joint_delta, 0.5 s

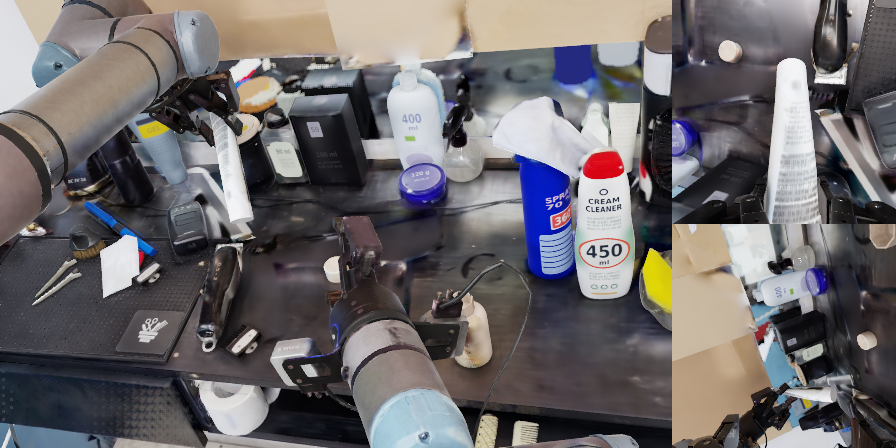R joints 123 -48 103 -224 -74 -71, 537 298 226, 63 76 -17, -39 11 -91, 87. L joints 111 -50 63 -114 -103 -9, 727 652 180, 26 -16 -95, -45 85 -26, 42. Camera 87 -176 844, 53 54 -66, 54 -81 -23

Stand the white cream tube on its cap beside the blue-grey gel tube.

R500500500500500500499 L563452600205563634460
